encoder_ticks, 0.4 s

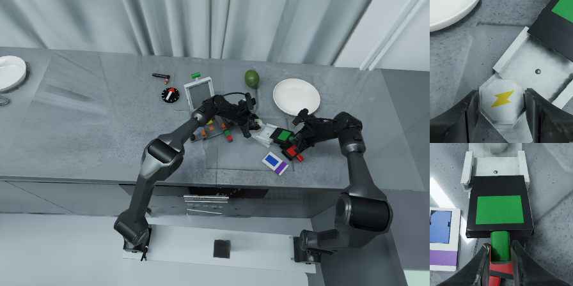R joints -4 88 -71 26 65 -70, 336 -241 85, 25 36 -90, 82 -57 1, 17. L joints -31 128 -111 -50 50 72, 421 -107 47, 13 -75 -65, -98 -17 0, 36. Camera -115 28 873, 47 2 -88, 6 -100 1
1997,3055,1244,2340,2791,1255,17,1698,3502,787,1484,2617,2870,36

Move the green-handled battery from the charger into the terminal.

1989,3054,1241,2344,2808,1244,0,1698,3502,787,1484,2617,2870,0
